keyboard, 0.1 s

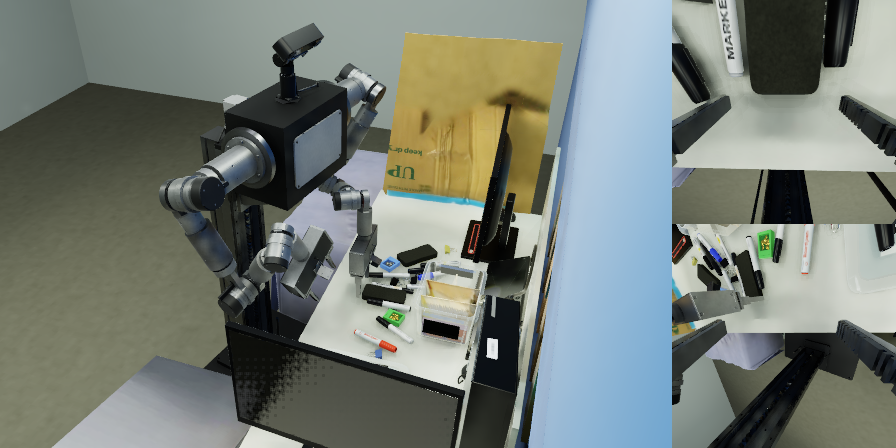R -31 1057 1277, 28 84 45, -44 53 -72, 91. L 82 1246 1495, 0 100 0, -30 0 -95, 92. Base. Camera 1285, 0 56 83, 100 0 0

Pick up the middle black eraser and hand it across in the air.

-
